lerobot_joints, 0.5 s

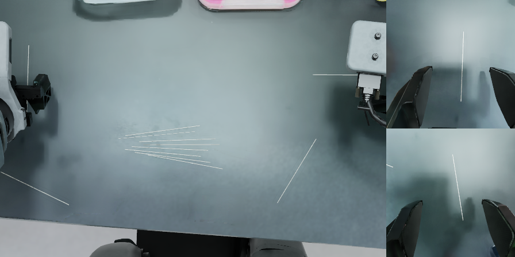R joints -42 -53 25 11 -7 19 80, 278 -201 52, 3 35 -94, 99 -15 -3, 57. L joints -18 38 7 -19 -90 76 58, 258 202 40, 49 2 -87, 3 -100 0, 57. Camera 150 6 717, 9 -1 -100, 3 -100 1
{"right_j1.pos": -42.2, "right_j2.pos": -53.1, "right_j3.pos": 25.4, "right_j4.pos": 11.5, "right_j5.pos": -6.9, "right_j6.pos": 19.2, "right_j7.pos": 79.8, "right_grip.pos": 70, "left_j1.pos": -18.5, "left_j2.pos": 38.1, "left_j3.pos": 7.3, "left_j4.pos": -18.8, "left_j5.pos": -90.3, "left_j6.pos": 75.7, "left_j7.pos": 58.3, "left_grip.pos": 70}

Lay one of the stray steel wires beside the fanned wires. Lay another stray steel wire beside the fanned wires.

{"right_j1.pos": -49.6, "right_j2.pos": -52.3, "right_j3.pos": 35.9, "right_j4.pos": 15.9, "right_j5.pos": -8.8, "right_j6.pos": 14.2, "right_j7.pos": 78.2, "right_grip.pos": 68, "left_j1.pos": -18.0, "left_j2.pos": 41.0, "left_j3.pos": 4.6, "left_j4.pos": -18.8, "left_j5.pos": -91.8, "left_j6.pos": 72.0, "left_j7.pos": 58.2, "left_grip.pos": 69}
